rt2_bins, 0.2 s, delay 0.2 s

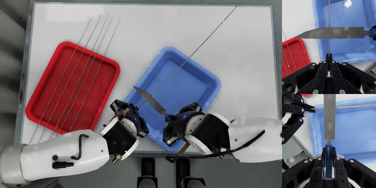R 313 32 185, 16 27 -95, 74 -66 -6, 15. L 342 138 156, 38 -15 -91, -68 -71 -17, 4. Camera 290 113 837, 15 1 -99, 2 -100 -1

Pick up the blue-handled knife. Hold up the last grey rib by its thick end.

0 124 132 123 128 128 128 255 128 128 128 128 128 128 255
